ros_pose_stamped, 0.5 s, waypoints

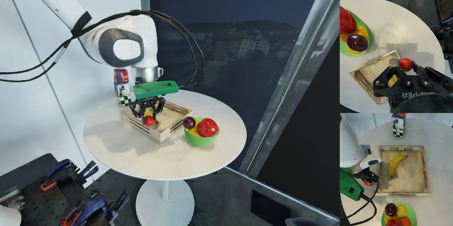R 473 -98 110, 2 -1 -100, -87 50 -2, 44. Camera 155 -410 397, 72 48 -49, 57 -82 3
pose: {position: {x: 0.4726, y: -0.0976, z: 0.1095}, orientation: {x: -0.501, y: 0.866, z: -0.007, w: 0.007}}
gripper: {position: 0.0439}

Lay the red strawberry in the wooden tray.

pose: {position: {x: 0.6539, y: -0.0032, z: 0.1121}, orientation: {x: -0.498, y: 0.867, z: -0.001, w: -0.004}}
gripper: {position: 0.0032}
